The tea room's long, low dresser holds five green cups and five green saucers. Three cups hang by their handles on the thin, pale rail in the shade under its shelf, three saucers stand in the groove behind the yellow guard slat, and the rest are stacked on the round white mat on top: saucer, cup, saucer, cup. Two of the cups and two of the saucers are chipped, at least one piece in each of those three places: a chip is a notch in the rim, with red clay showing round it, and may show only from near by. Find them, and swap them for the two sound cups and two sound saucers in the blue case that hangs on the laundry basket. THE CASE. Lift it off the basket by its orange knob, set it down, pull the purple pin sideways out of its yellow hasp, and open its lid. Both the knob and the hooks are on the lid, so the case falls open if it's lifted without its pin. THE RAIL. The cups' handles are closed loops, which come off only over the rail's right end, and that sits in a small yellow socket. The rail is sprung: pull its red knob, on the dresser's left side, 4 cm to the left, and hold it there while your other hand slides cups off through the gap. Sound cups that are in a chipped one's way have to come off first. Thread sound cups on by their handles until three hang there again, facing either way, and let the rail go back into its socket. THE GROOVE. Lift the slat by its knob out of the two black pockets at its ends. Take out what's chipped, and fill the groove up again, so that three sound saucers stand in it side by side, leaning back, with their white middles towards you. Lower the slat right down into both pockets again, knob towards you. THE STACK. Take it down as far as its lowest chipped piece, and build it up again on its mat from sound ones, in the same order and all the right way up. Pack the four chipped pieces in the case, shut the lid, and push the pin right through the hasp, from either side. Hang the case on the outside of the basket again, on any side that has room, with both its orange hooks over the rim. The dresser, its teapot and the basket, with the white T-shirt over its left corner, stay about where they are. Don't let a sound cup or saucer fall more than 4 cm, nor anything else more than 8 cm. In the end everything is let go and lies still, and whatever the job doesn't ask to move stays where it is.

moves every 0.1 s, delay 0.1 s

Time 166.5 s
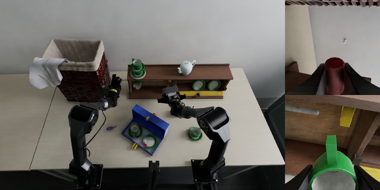C557 R541722400493552585598490514051 L458713423505530595502405530023

R553507467478471476490 L487500500500496500490
R557510466477471475490 L488500500500497501490
R560512465477470474490 L488500500500497501490
R562512465477470475490 L487500500500496500490
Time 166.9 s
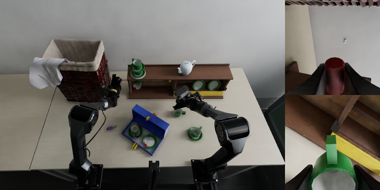C557 R560724390486574566584474547051 L458713423505530595502405530023

R563510467478469476490 L487500500500496500490
R563511466477469478490 L488500500500497501490
R564513465476469479490 L488500500500497501490
R563517464475469480490 L487500500500496500490
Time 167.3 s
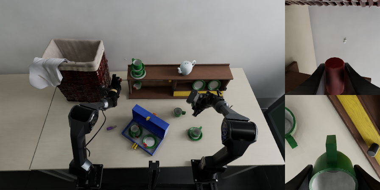C557 R581728380490590542555470578051 L458713423505530595502405530023

R562520463474469481490 L487500500500496500490
R556521466475471483490 L488500500500497501490
R551521470476473485490 L488500500500497501490
R537521478481479489490 L487500500500496500490
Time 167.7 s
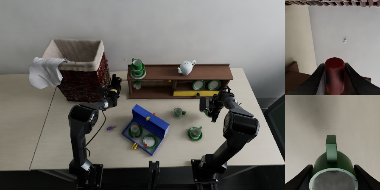C557 R601734370501599516521485597051 L458713423505530595502405530023

R526520484485485492490 L487500500500496500490
R514518489491492496490 L488500500500497501490
R508516494495496498490 L488500500500497501490
R504514497497498499490 L487500500500496500490
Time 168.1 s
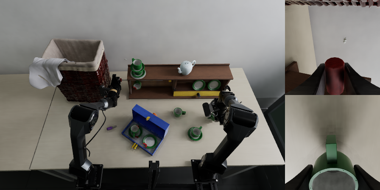C557 R609741366508600502504497600051 L458713423505530595502405530023

R503514497 L487500500500496500490
R502510496 L488500500500497501490
R501507495 L488500500500497501490
R501504494 L487500500500496500490
